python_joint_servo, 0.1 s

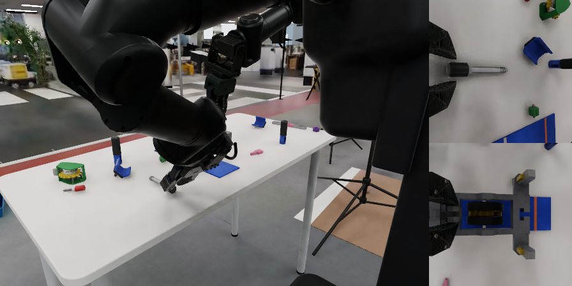R joints -98 -24 112 -115 -158 -7 -71, 396 10 146, 27 0 -96, 2 -100 1, 25. L joints -30 72 -83 -131 78 -2 57, 338 218 24, 65 -4 -76, -6 -100 0, 35. Camera -232 644 403, 65 -68 -34, -72 -70 0
right.servo_j([-1.709, -0.410, 1.951, -2.006, -2.750, -0.117, -1.243])
right.gripper.move(0.025)
left.servo_j([-0.521, 1.258, -1.455, -2.282, 1.365, -0.030, 0.993])
left.gripper.move(0.035)

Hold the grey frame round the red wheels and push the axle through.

right.gripper.move(0.000)
left.servo_j([-0.527, 1.239, -1.451, -2.251, 1.368, -0.027, 0.980])
left.gripper.move(0.036)
